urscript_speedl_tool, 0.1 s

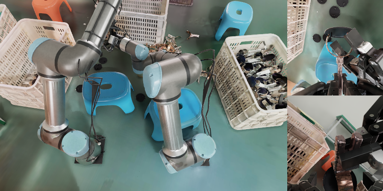R -245 686 801, -79 11 60, 39 -68 63, 87. L -217 636 738, -17 86 -48, 95 28 16, 9. Camera 1017, 0 88 48, 100 0 0

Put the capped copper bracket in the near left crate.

speedl(in_tool([0.000, 0.000, 0.000, 0.00, 0.00, 0.00]), a=5) # right
rq_move(0) # right
speedl(in_tool([-0.020, -0.098, -0.030, 0.00, 0.00, 0.00]), a=5) # left
rq_move(255) # left
